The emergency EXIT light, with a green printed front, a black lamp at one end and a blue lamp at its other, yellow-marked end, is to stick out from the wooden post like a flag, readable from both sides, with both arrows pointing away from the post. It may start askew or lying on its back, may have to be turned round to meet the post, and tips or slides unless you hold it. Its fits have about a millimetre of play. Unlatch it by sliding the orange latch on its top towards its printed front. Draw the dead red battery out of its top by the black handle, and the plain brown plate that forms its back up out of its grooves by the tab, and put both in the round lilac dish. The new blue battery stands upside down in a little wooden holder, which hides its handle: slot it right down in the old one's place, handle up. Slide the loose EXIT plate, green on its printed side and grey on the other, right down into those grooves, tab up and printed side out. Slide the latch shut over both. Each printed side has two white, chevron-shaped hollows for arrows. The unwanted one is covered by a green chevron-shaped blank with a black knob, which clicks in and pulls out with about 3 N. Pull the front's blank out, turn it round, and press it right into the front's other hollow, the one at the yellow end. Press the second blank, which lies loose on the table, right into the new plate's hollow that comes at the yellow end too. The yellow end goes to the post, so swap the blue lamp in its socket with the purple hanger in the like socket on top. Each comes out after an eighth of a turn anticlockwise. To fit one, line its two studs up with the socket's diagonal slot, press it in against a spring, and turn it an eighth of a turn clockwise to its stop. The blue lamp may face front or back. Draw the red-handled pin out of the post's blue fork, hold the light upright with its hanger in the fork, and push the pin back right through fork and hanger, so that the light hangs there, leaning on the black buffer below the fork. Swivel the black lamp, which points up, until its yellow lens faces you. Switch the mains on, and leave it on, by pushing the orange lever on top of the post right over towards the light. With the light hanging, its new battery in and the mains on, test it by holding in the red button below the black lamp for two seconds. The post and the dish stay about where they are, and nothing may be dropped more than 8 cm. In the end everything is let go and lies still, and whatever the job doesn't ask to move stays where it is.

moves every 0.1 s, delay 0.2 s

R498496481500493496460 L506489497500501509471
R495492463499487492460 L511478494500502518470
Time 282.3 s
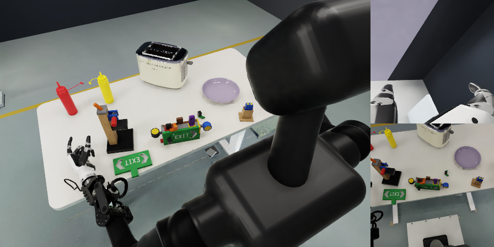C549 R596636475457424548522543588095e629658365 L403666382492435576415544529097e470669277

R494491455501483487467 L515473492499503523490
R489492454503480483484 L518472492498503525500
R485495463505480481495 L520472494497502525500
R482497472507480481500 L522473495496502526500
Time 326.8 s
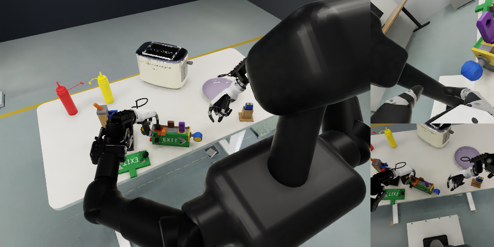C549 R535668401456532416448567552026e610605393 L474690402548587491522498598046e451640305

R497516504481516489500
R495517502481517490500
R493518501481517491500e479507502
R491520499482519491500e480504501
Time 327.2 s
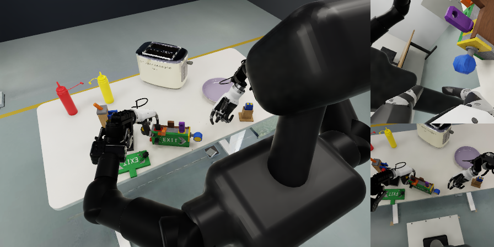C549 R533674402439514422472588538026e603608394 L474690402548587491522498598046e451640305

R490521498485519491500
R488519494486520493500
R488520492486521494500
R490519489488520496500e498499500
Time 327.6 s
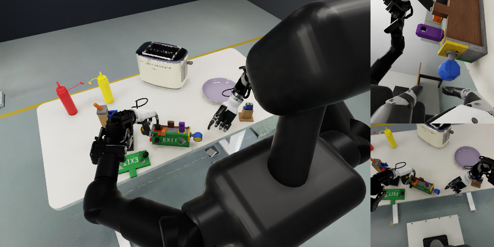C549 R528681402419505442491597521026e597610395 L474690402548587491522498598046e451640305

R491518489490519497500e498497500
R496510492495509497500
R499502495
hold
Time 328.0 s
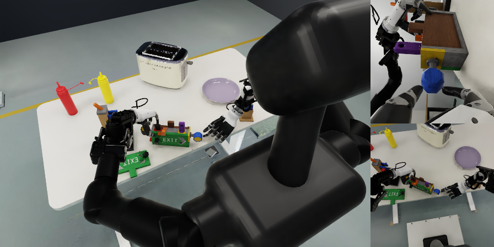C549 R524688398407503464500600509026e597611395 L474690402548587491522498598046e451640305

hold
hold
hold
R500499500500499501526
R500499500500499501526
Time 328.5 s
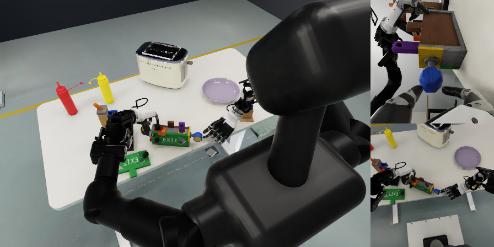C549 R525688398407503464500600508026e597611395 L474690402548587491522498598046e451640305

R500500500500500500514
R500500499500500500505
hold
hold
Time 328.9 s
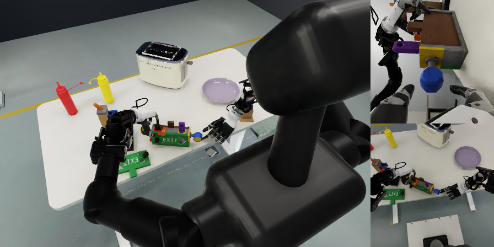C549 R524688398407503463499600508049e597611395 L474690402548587491522498598046e451640305

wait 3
R492499497
R485499494501499500500
R483499492
R486500493
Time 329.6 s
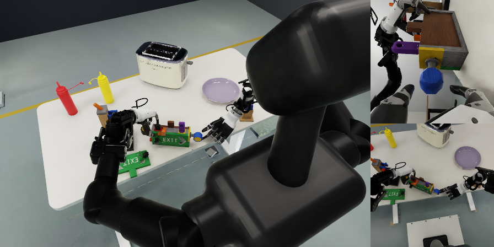C549 R523688397407503463500600509049e596611394 L474690402548587491522498598046e451640305

R492500496
R497499498e493497499
Re495497499
hold
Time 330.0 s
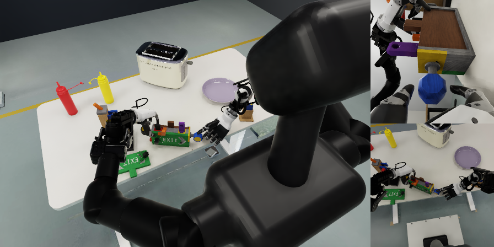C549 R519688395407503463499600509049e593611394 L474690402548587491522498598046e451640305

hold
hold
hold
hold
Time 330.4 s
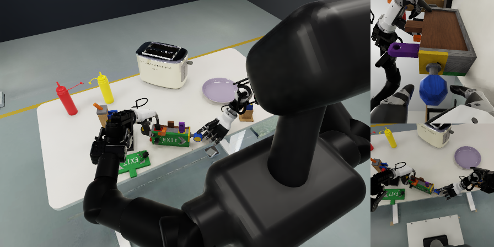C549 R518687395407503462499600510049e592610394 L474690402548587491522498598046e451640305

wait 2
R500501500500500500460
R500501500500500500460
R500500500500500500471
R500500501500500500471
R500500501500500500471
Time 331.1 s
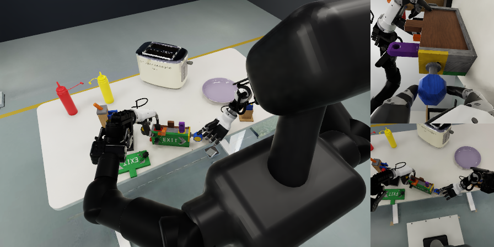C549 R518687395407503462499600509035e592610394 L474690402548587491522498598046e451640305

hold
R500500500
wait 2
R500501501507500499490
R501501501515499498490
R501501500519499497490
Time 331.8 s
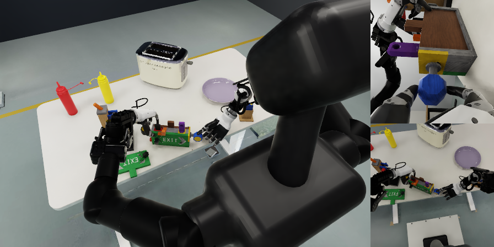C549 R518688395408504462499599513035e592608394 L474690402548587491521498598046e451640305

R501501500521500497490
R501500500522500497490
R502500500522499497490
R502500501521499497490
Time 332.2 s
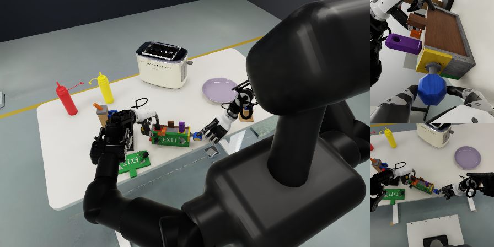C549 R518688395408517464502592539035e592601393 L473690402548587491521498598046e451640305

R501500501521499497490
R500500500517499497490
R500500500513499498490
R500500500507499499490
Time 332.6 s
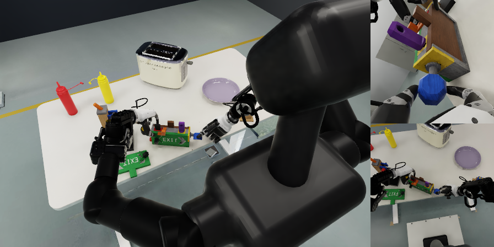C549 R518688395409532472505574567035e589594391 L474690402548587491521498598046e451640305

hold
R501499500
R502499500
R506499499e508501502
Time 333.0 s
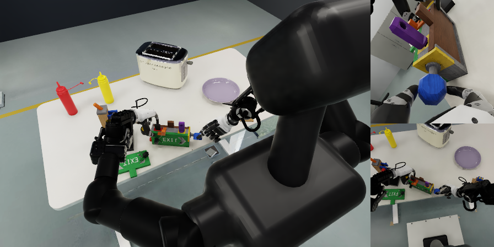C549 R518688395410534473505570571035e588593390 L474690402548587491521498598046e451640305

R509500499
R514499499
R518498499501500500490
R516487503504493498490
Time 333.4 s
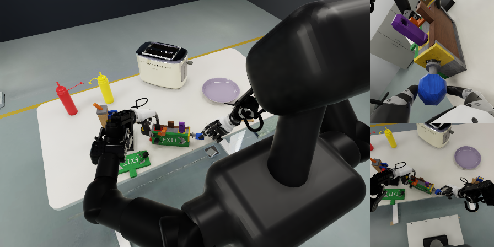C549 R521688395410534473505570571035e590592390 L474690402548587491521498598046e451640305

R512477508508487496490
R507467515512482496490
R506464516513478496490
R500464522516477497490e507478488
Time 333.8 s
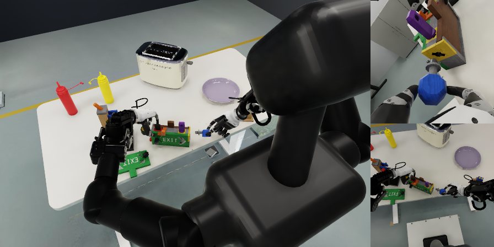C549 R527683396416541463497564577035e594586388 L474690402548587491521498598046e451640305

R494467523516477497490e503485490
R484473525516478499490
R476480527517478501490
R468496529517481503490
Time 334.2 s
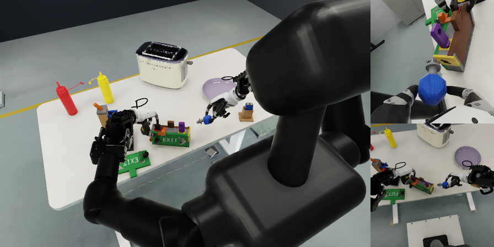C549 R527669405435555448472546584035e595579384 L474690402548587491521498598046e451640305

R464509531516485505490
R466527530514491507490
R469539531513496508490
R480550528510501508490e487556516
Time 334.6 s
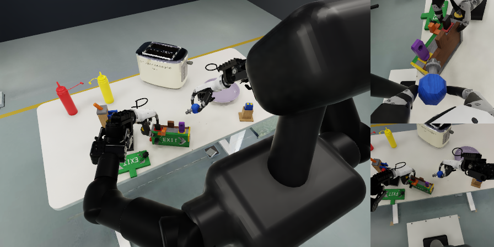C549 R514669419444565448449522583035e586585386 L474690402548587491521498598046e451640305

R487553527509505509490e494560512
R497548521505507507490
R500540514503506505490
R500527507502504502490
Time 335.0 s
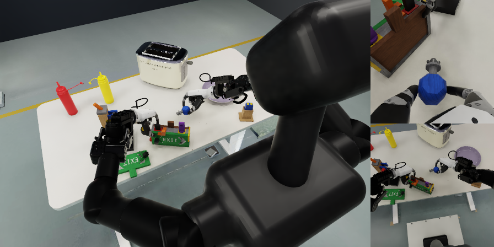C549 R506687432435565461450502586035e580606391 L474690402548587491521498598046e451640305

R500520500
R499509499
R499502499
hold
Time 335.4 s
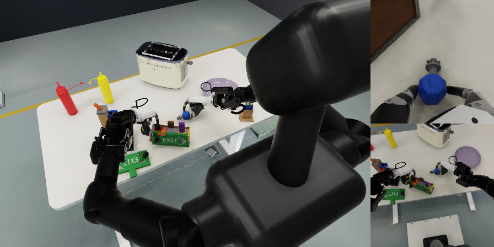C549 R507698434432564465454499589035e578617391 L474690402548587491521498598046e451640305

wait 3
R499500500500500501527
R500500500500500501527
R500500500499500500518
R500500500500500500506
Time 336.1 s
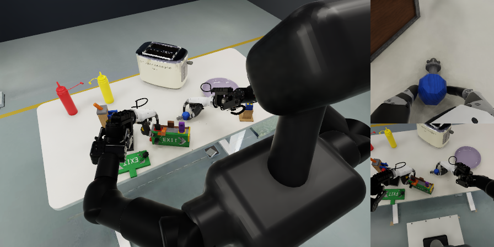C549 R506698434431564465454498589047e578617391 L474690402548587491521498598046e451640305

hold
hold
hold
hold
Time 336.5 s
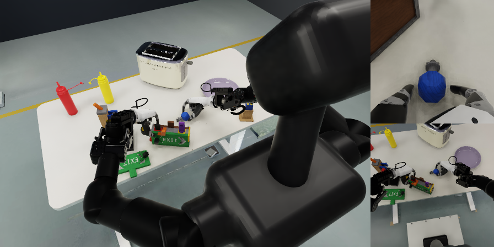C549 R506698434431564465454498589049e579617391 L474690402548587491521498598046e451640305

hold
R508492504
R516484508
R513480504504496497500
R506481494508493494500
R497478483513489492500
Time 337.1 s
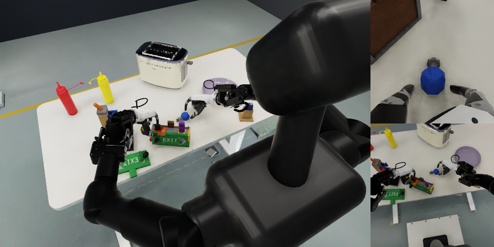C549 R510694435432565465452498588049e580613392 L474690402548587491521498598046e451640305

R493475477516485489500
R490473473518483488500
R490473473519483488500
R490475471518482487500e486465480
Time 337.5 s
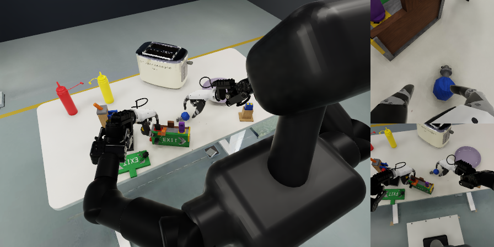C549 R508684427451582469434488574049e577597388 L474690402548587491521498598046e451640305

R490476471519482487500e487468478
R489477472518483489500
R490480471518483488500
R492484472519483487500
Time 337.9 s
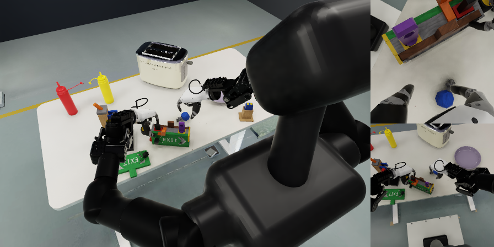C549 R505675416472594482417485554049e571585380 L474690402548587491521498598046e451640305

R492486472519482487500e489482476
R494490474519483487500e493487481
R494492475517484489500
R496498478514486490500
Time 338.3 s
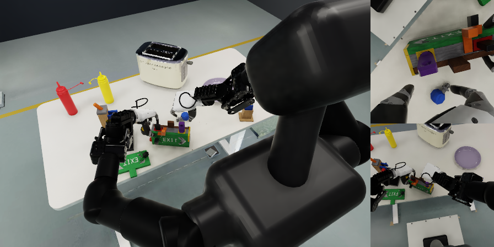C549 R501668405492600504404491527049e564576368 L474690402548587491521498598046e451640305

R497500483512489492500
R499500491506494496500e501500500
R500500497e506501509
hold
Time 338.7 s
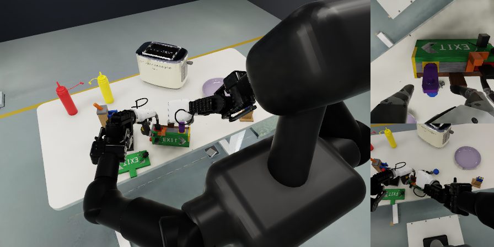C549 R499667396503597524400501507050e560573361 L474690402548587491521498598046e451640305

hold
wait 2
Re507503512
Re515507524
Re519510529
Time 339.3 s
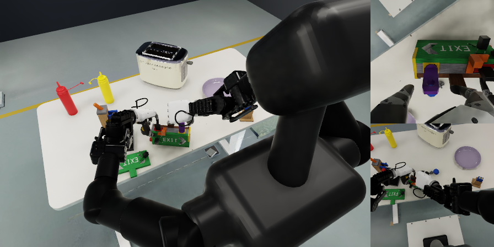C549 R499667396503597524400501507050e562574364 L474690402548587491521498598046e451640305

Re520514529
Re521517531
R499497502e523522533
R499497504e525526533
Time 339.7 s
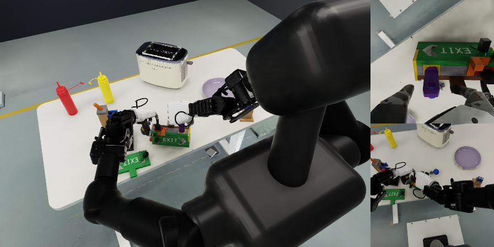C549 R499668396503597522400501507050e567577372 L474690402548587491521498598046e451640305

R500496505e523526529
R500495507
R500495506
R500496505
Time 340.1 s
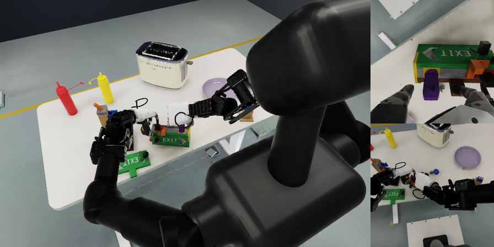C549 R499668395503598521400501508050e573583381 L474690402548587491521498598046e451640305

R500497504
R500498502
hold
R500507504501500500490
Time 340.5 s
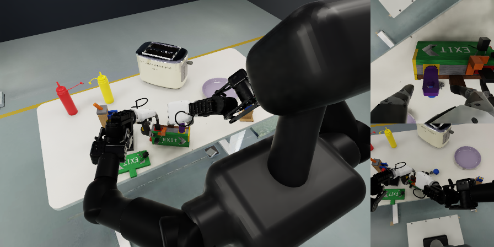C549 R499667396503597523400501508050e575585383 L474690402548587491521498598046e451640305

R500515507501500500490
R500516506
R500513504
R500507502
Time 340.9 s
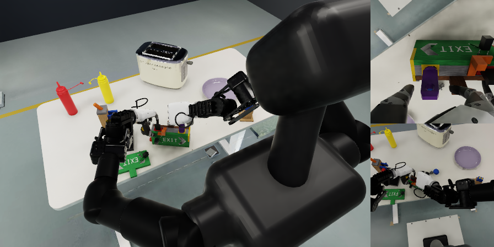C549 R499671398502597523400501508047e574588384 L474690402548587491521498598046e451640305

R501503501
hold
hold
R500500500500500500460
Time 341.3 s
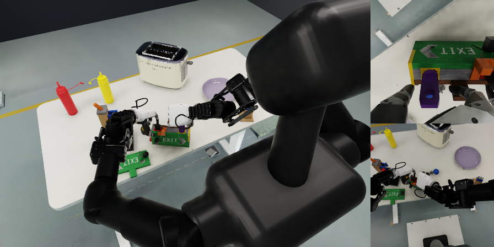C549 R499673398502597523400501508047e574589384 L474690402548587491521498598046e451640305

R500500500500500500460
R500500500500500500483
R500500500500500500483
R500500500500500500483
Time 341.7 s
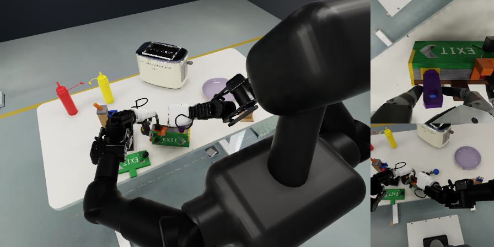C549 R499673398502597523400501508023e574589384 L474690402548587491521498598046e451640305

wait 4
R500500500500493500490
R500500500500485500490
R500500500500481500490
R500500500500479500490
R500500500499479501490
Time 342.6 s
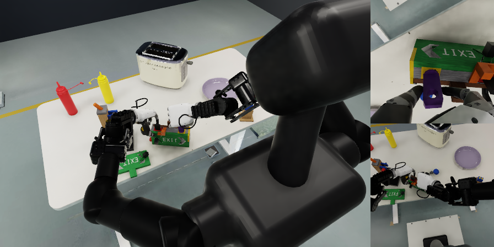C549 R499673399498597524401501489023e577589385 L473690402548587491521498598046e451640305

R500500500499479501490
R500500501500479500490
R500500501500479500490
R500500501500481500490
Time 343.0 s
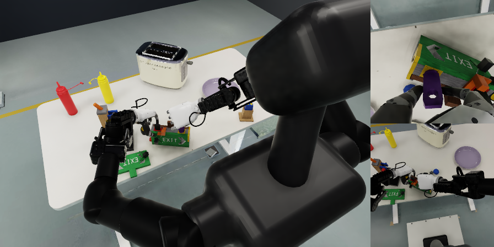C549 R499673399491597522408501462023e581590387 L473690402548587491521498598046e451640305

R500500502500482500490
R500500501500488500490
R500501501500495500490
R500500501e504507504
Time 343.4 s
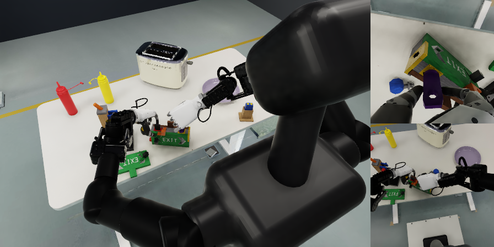C549 R499673399486597519422501438023e582592388 L473690402548587491521498598046e451640305

Re505506503
R500498501
R500496501
R500490501
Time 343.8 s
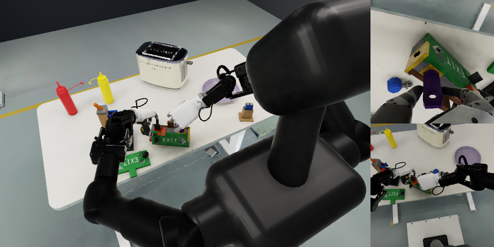C549 R499673399485597519424501435023e583594389 L473690402548587491521498598046e451640305

R499485501
R503479493496501500490
R507474483492502500490e518490500
R513470472486504499490e525488500
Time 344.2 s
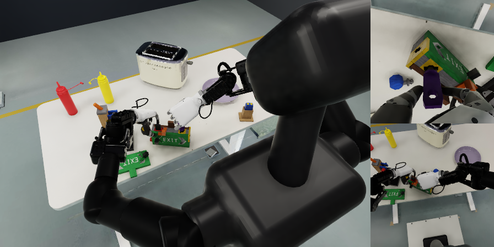C549 R499669399486597517423500436023e585592389 L474690402548587491522498598046e451640305

R517468464481506499490
R520464461478508499490
R521461459476510498490
R520460464476511497490
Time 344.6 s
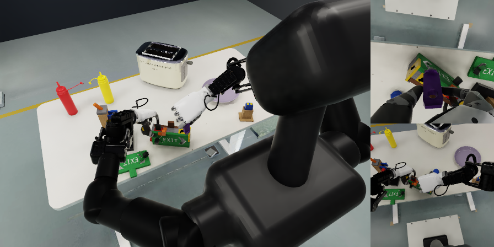C549 R505658386488599494418487444023e594587388 L474690402548587491522498598046e451640305

R519460469476511498490
R517462475476512498490
R516464480476513497490
R513466486477514497490
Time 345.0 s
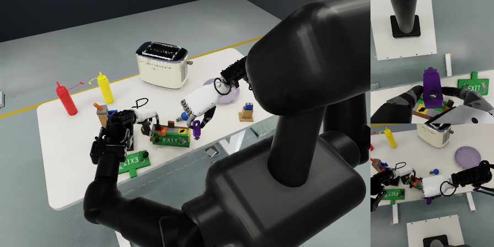C549 R515641371488589456408473470023e608582386 L474690402548587491522498598046e451640305

R511468492478515497490
R510471498478515497490
R509473502479516496490
R507478508479517496490
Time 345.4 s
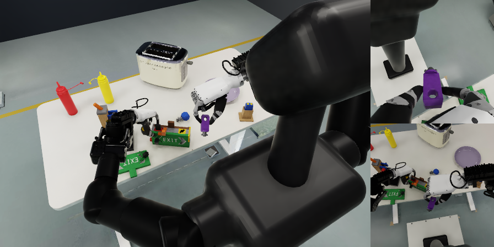C549 R520628367480569431404473501023e618582382 L474690402548587491522498598046e451640305

R506481511480517496490
R505488517480518495490
R503491520480519495490
R502497524481520494490
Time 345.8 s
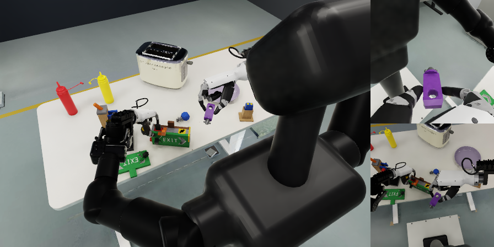C549 R523621371464547419407486533023e625582380 L474690402548587491522498598046e451640305

R502502526482520494490
R501509528482520494490
R500515530482521494490
R499523531483522494490
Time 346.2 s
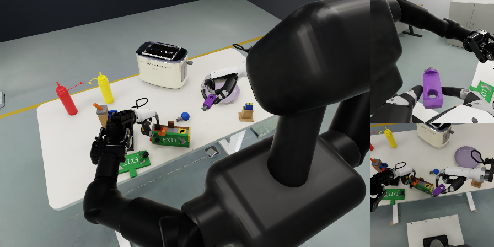C549 R524622381444528422420507560023e629583378 L474690402548587491522498598046e451640305

R499528531484522494490
R500538527483521493490
R500544525483522493490
R500553519484522492490
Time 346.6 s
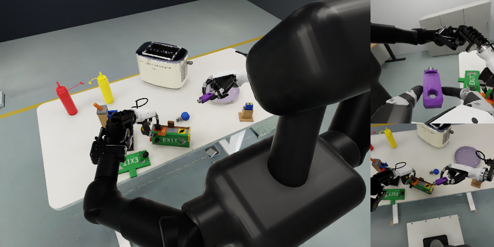C549 R523633394422516439445531578023e627585380 L474690402548587491522498598046e451640305

R500559515484522492490
R501564507485521493490
R501566501487520494490
R501567493487518494490
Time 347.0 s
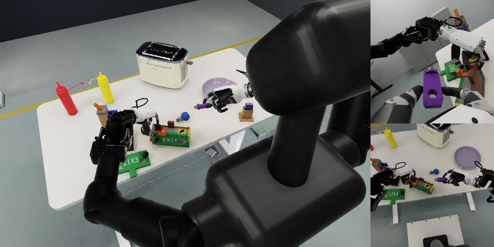C549 R523655401407513466477553582023e621592386 L474690402548587491522498598046e451640305

R501565488488516495490
R500554485490513496490
R500544485492510497490
R494527491496506499490
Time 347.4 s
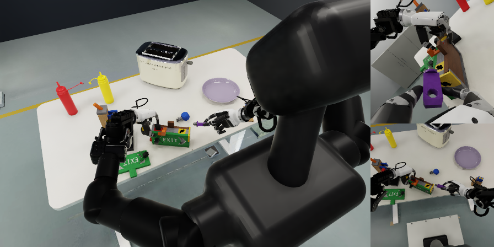C549 R524677398402515486499565576023e613602392 L474690402548587491522498598046e451640305

R489516496498503499490
R491505499
R496501499e493498501
Re496496500
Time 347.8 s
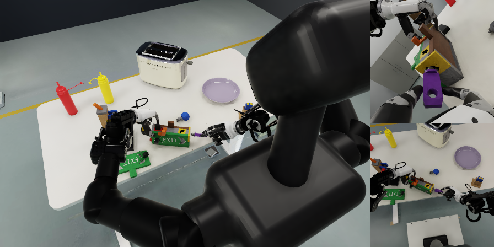C549 R521687395402517493506570572023e608611394 L474690402548587491522498598046e451640305

hold
hold
hold
Re489489500
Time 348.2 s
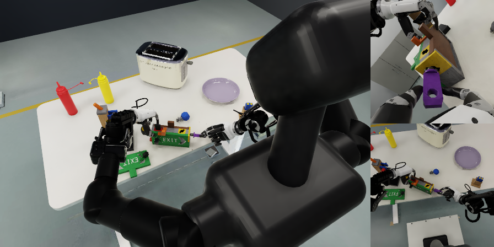C549 R521688395402517493507570571023e605610394 L474690402548587491522498598046e451640305

Re478479500
R499498501e473475499
Re470475497
R500498503e473479496
R500497505
